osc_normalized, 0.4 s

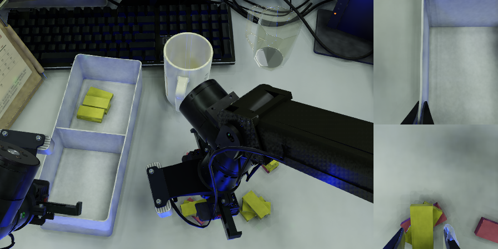R 256 -55 36, -7 25 -97, 97 25 0, 34. L 260 189 60, 56 -8 -83, -14 -99 0, 2. Camera -5 -5 711, 51 -4 -86, -1 -100 4

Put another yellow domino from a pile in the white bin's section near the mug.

[-0.004, -0.001, -0.002, 0.000, 0.000, 0.000, 0.22, 0.000, 0.000, 0.000, 0.000, 0.000, 0.000, 0.99]
